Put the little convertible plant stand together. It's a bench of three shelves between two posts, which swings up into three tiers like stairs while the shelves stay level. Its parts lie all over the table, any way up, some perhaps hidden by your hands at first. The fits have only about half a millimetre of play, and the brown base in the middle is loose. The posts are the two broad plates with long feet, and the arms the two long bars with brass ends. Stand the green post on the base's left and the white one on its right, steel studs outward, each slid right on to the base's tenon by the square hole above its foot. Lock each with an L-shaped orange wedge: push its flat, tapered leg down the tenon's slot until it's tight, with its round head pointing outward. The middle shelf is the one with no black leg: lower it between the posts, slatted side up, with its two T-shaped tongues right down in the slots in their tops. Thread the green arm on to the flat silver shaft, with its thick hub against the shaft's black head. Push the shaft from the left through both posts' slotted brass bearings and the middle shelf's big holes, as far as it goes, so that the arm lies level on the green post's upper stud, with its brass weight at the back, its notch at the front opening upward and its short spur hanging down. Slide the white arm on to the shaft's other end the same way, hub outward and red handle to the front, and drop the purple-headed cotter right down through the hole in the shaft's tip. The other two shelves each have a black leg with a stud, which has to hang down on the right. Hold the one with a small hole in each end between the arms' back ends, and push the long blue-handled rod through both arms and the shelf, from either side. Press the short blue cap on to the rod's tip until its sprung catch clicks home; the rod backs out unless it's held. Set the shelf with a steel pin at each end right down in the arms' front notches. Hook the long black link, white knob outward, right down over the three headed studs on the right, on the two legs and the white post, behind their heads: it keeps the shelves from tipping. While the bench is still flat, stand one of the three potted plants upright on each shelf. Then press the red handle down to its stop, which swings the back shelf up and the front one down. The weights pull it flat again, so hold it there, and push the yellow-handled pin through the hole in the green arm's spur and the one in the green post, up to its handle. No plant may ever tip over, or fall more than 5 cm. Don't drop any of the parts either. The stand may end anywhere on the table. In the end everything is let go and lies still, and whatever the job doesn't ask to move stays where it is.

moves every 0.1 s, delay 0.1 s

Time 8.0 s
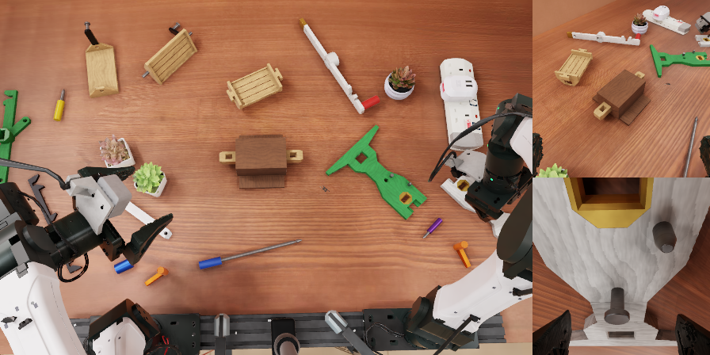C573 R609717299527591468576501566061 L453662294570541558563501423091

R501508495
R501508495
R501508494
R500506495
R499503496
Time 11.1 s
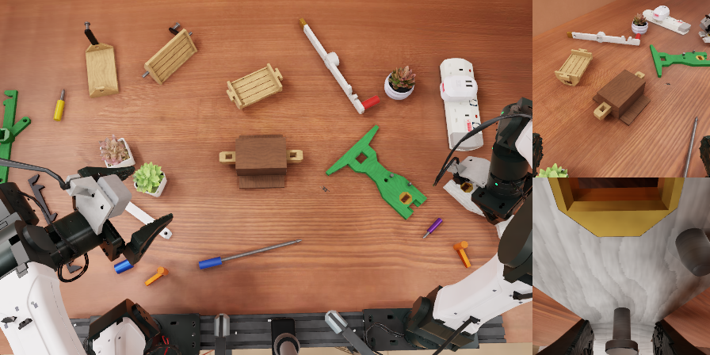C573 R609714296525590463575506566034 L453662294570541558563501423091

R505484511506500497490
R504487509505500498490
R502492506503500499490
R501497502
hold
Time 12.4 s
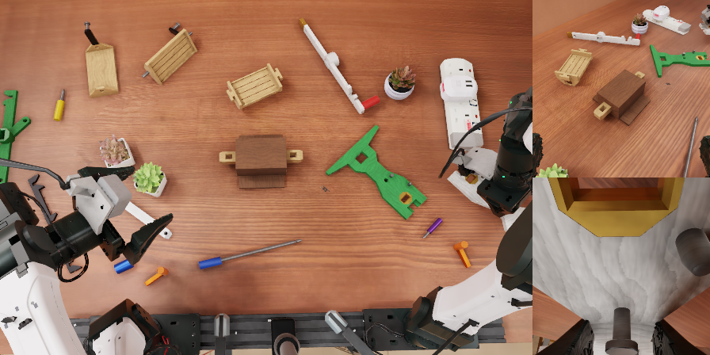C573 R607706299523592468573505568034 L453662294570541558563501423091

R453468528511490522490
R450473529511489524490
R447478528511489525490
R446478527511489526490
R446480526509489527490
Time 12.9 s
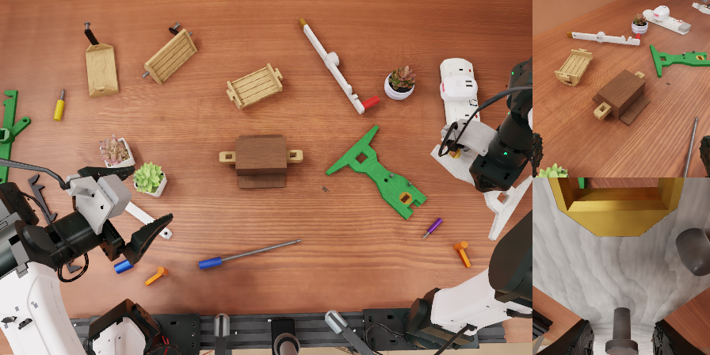C573 R591693309503598480561514578034 L453662294570541558563501423091

R447483526508490527490
R458491521506492521490
R458494519505492521490
R456493518504492523490
R461494517503493520490
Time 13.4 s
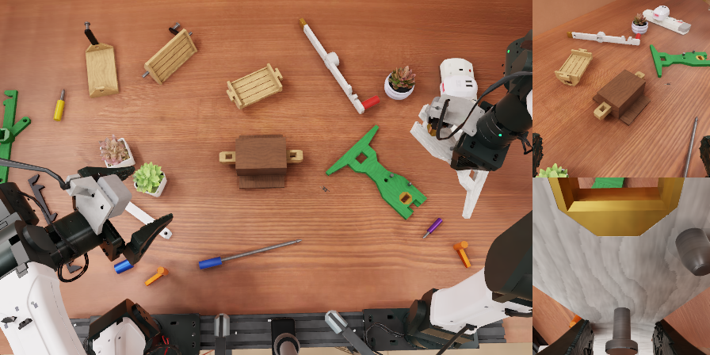C573 R577685316482598490549518586034 L453662294570541558563501423091

R458497518504492522490
R453500518505491524490
R447509515505490528490
R444516512504490530490
R443524507504490530490
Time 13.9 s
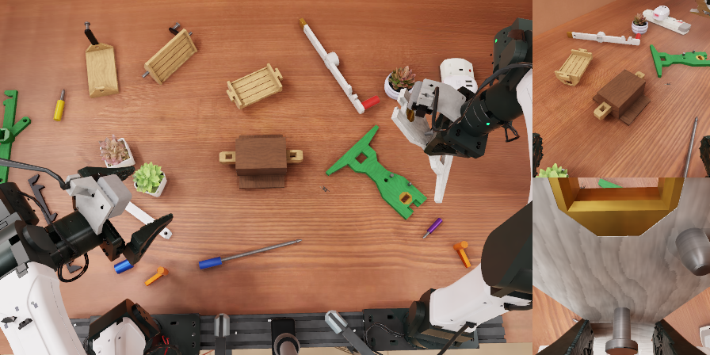C573 R563682323461592497535518592034 L453662294570541558563501423091

R443530503502489531490
R443530501503490531490
R444529500503490531490
R457520496500493525490
R457519496500493525490
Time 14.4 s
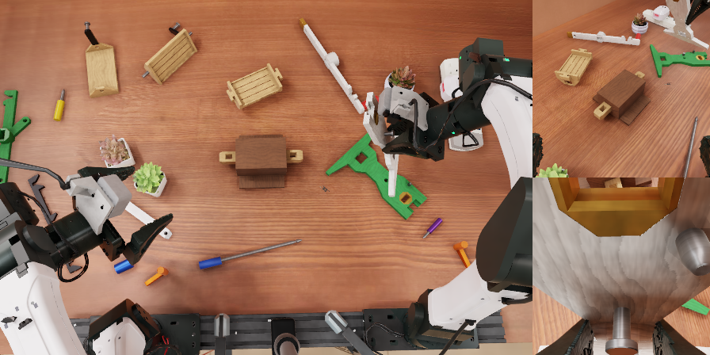C573 R546692325437578498517516597034 L453662294570541558563501423091

R455522499502492526490
R461519496499493522490
R460521492498493523490
R457521496501493525490
R462519493499494522490
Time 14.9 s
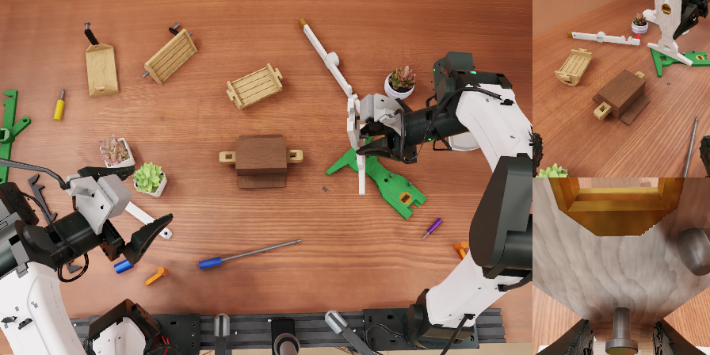C573 R535698329423564500506507600034 L453662294570541558563501423091

R461519489496494521490
R462516490497496519490
R462517489496496518490
R468516485492497516490
R472519482489497512490
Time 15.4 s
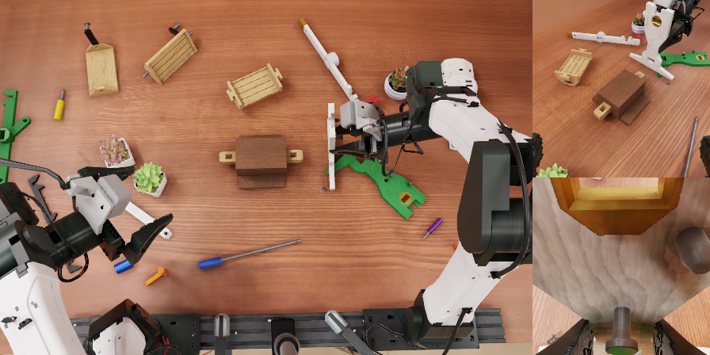C573 R523701330413550500499499600034 L453662294570541558563501423091

R476521482488497509490
R479522481488497507490
R487509489493499506490
R494501494496500505490
R496502494496500504490
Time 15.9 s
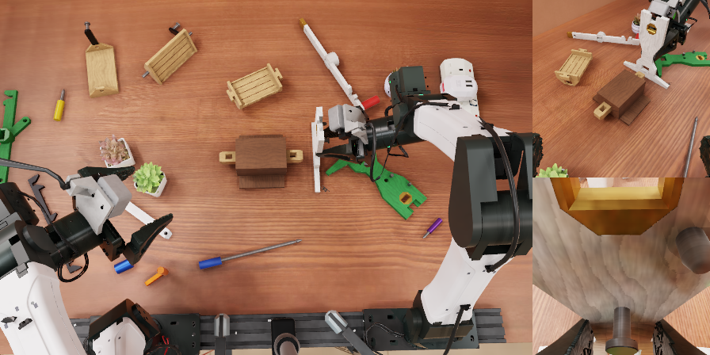C573 R519703329411546497497500600034 L453662294570541558563501423091

R496502493496500504490
R496502493496500504490
R496502493496500504490
R496502493496500504490
R496502493496500504490
R496502493496500504490
R496502494497500503490
R497501496498499502490
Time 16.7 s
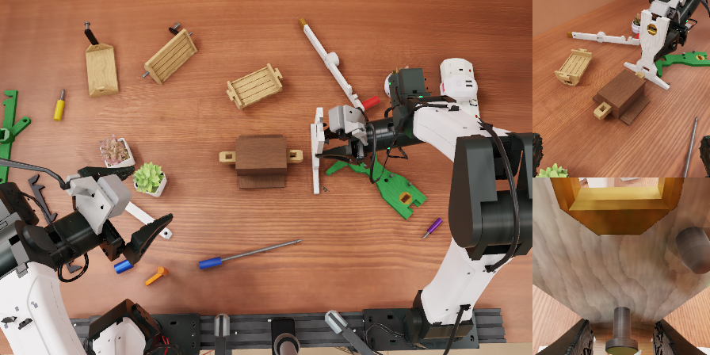C573 R518703328410544497498502600034 L453662294570541558563501423091

R497501497
R498501498
R498501498
hold
hold
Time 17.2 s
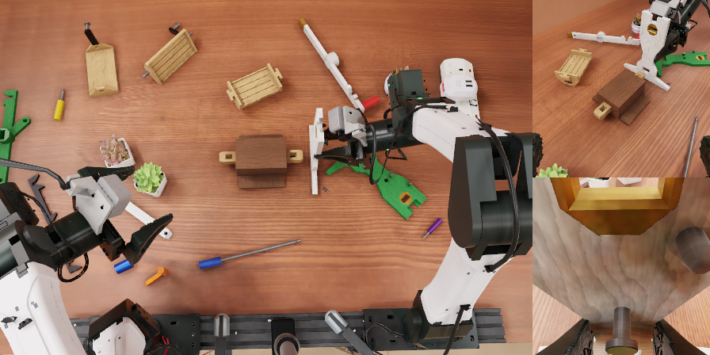C573 R518703328410543497497502600034 L453662294570541558563501423091

hold
hold
hold
hold
hold
hold
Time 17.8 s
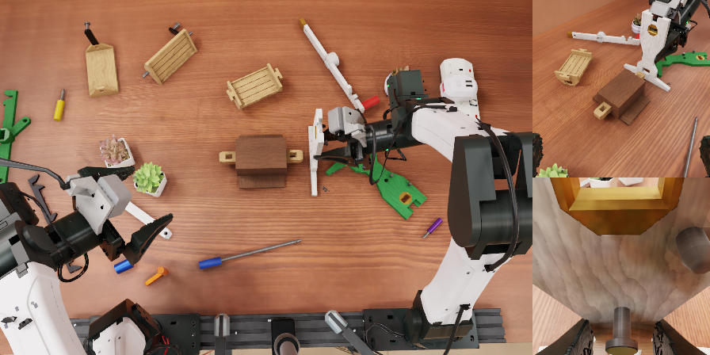C573 R518703328410543496497502600034 L453662294570541558563501423091

R497501501500501500490
R491501501500501501490
R489501500500501502490
R493501498
R498501497
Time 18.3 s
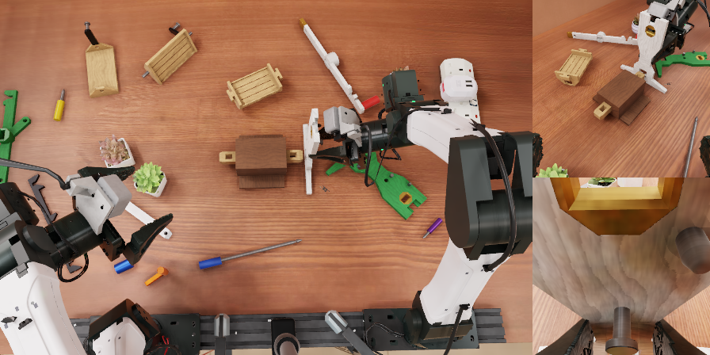C573 R515703328409541496497501600034 L453662294570541558563501423091

R500501498
hold
hold
hold
hold
